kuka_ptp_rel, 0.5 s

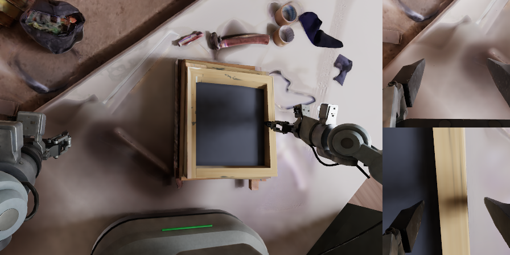R joints -5 15 -69 106 114 -26 33, 368 -339 172, 23 7 -97, -4 -100 -8, 70. L joints 26 8 42 -129 -108 26 -34, 324 363 296, 37 -1 -93, -4 -100 0, 69. Camera 294 198 940, 7 -28 -96, 0 -96 28

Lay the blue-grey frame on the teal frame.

R: PTP_REL {A1 3.25, A2 -8.46, A3 1.93, A4 6.56, A5 1.50, A6 -5.30, A7 0.52}
R: GRIP(70.0)
L: GRIP(69.9)
